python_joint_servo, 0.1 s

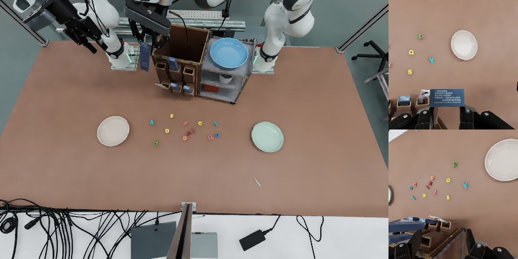R joints -1 -46 10 -135 29 105 17, 358 -349 469, 20 38 -90, -20 -89 -42, 68. L joints -33 27 -38 -64 14 111 -61, 374 -158 491, 16 -41 -90, -14 -91 39, 33. Camera 837 26 930, -32 0 -95, -2 100 1
right.servo_j([-0.010, -0.794, 0.168, -2.362, 0.500, 1.831, 0.296])
right.gripper.move(0.068)
left.servo_j([-0.583, 0.475, -0.663, -1.109, 0.247, 1.941, -1.063])
left.gripper.move(0.033)

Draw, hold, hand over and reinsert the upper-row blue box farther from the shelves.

right.servo_j([0.032, -0.792, 0.132, -2.444, 0.628, 1.969, 0.246])
left.servo_j([-0.339, 0.316, -0.736, -1.447, 0.013, 2.269, -0.913])
